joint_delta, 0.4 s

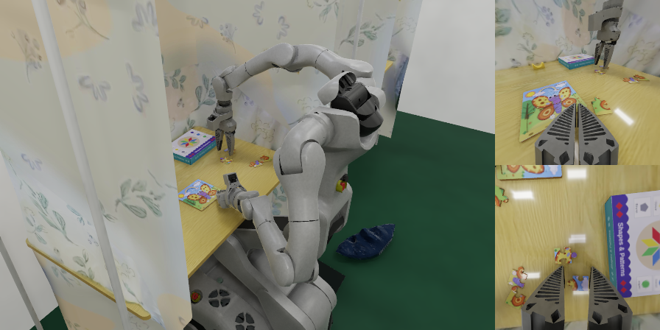R joints 17 -16 -151 -53 62 -15 55, 617 -247 28, 1 0 -100, 100 -7 1, 63. L joints 112 28 22 -134 -14 36 5, 439 9 20, 75 -44 -49, -51 -86 0, 4. Camera -419 1022 1061, 48 -67 -56, -81 -58 0

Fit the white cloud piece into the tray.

R505475458521509552516502 L500500500500500500500501
